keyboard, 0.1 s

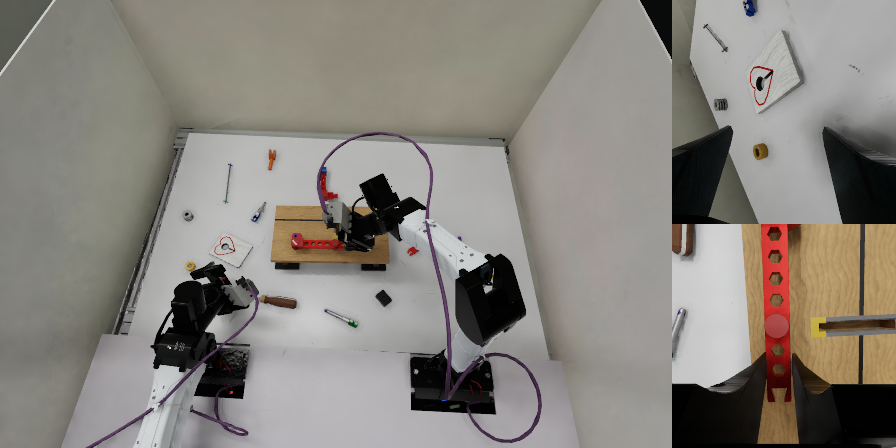R 29 867 403, -68 73 5, 6 -1 100, 22. L -305 921 331, 24 48 84, 41 74 -54, 85. Camera 984, 0 88 47, 100 0 0

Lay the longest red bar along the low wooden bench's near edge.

R> f2 x12
